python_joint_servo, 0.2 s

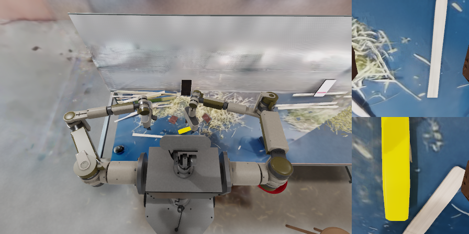R joints -14 81 -81 77 86 139, 402 -66 64, -1 0 -100, -92 -39 0, 84. L joints 8 56 -112 -82 88 17, 402 211 125, 1 -1 -100, -100 8 -1, 83. Camera -154 29 1248, 47 0 -88, 1 -100 0
right.servo_j([-0.246, 1.417, -1.406, 1.339, 1.497, 2.424])
right.gripper.move(0.084)
left.servo_j([0.135, 0.972, -1.950, -1.431, 1.535, 0.295])
left.gripper.move(0.083)

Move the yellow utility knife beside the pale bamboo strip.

right.servo_j([-0.172, 1.335, -1.483, 1.411, 1.519, 2.415])
left.gripper.move(0.084)
